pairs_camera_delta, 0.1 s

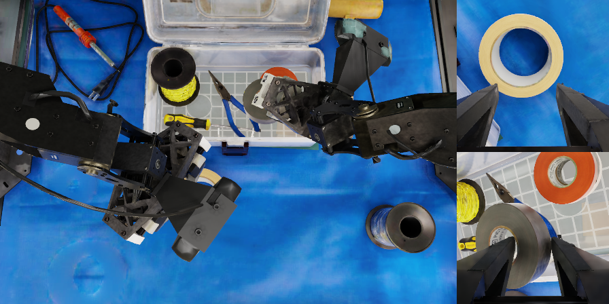R 85 -78 574, -31 -27 91, 87 31 39, 28. L -69 62 517, 23 35 91, -57 80 -16, 41. Camera 678, 0 -21 -98

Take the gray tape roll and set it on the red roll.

R: position x=+20 y=-33 z=+30 rotation rx=+0.0 ry=+8.0 rz=+16.7 grip=-28 | L: position x=-10 y=+39 z=+46 rotation rx=+8.1 ry=-10.5 rz=+7.2 grip=+1
